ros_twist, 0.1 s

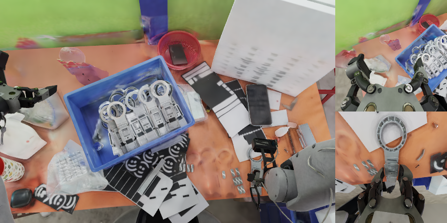R 236 -287 17, 14 -2 -99, -9 -100 0, 40. L 457 356 292, 78 -20 -60, -26 -96 -3, 121. Camera 198 13 851, 30 0 -95, 1 -100 0

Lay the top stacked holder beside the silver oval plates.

right_twist: {linear: {x: -0.009, y: 0.002, z: 0.082}, angular: {x: 0.00, y: 0.00, z: 0.00}}
right_gripper: {position: 0.054}
left_twist: {linear: {x: 0.000, y: 0.000, z: 0.000}, angular: {x: 0.00, y: 0.00, z: 0.00}}
left_gripper: {position: 0.121}
